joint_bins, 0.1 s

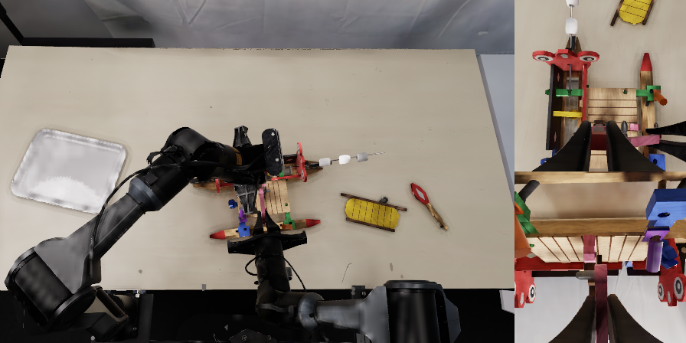R joints 88 98 -40 -77 59 -40, 196 -28 118, 87 10 -49, -12 99 -1, 7. L joints -44 94 -82 -18 57 48, 258 -26 231, 16 -49 -86, -99 -13 -11, 9. Camera 7 2 933, 34 -2 -94, 0 -100 2

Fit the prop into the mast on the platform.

128 131 125 128 128 128 0 128 128 128 128 128 128 0
